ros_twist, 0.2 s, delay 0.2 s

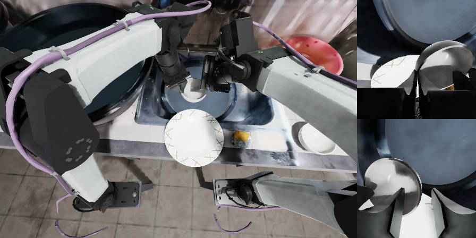R 345 -111 324, 56 19 -81, -1 -97 -24, 41. L 337 -17 321, 20 -18 -96, 32 -92 24, 2. Camera 42 4 752, 39 -2 -92, -2 -100 2

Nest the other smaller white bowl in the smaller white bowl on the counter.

right_twist: {linear: {x: 0.000, y: 0.000, z: 0.000}, angular: {x: 0.00, y: 0.00, z: 0.00}}
right_gripper: {position: 0.042}
left_twist: {linear: {x: 0.000, y: 0.000, z: 0.000}, angular: {x: 0.00, y: 0.00, z: 0.00}}
left_gripper: {position: 0.000}
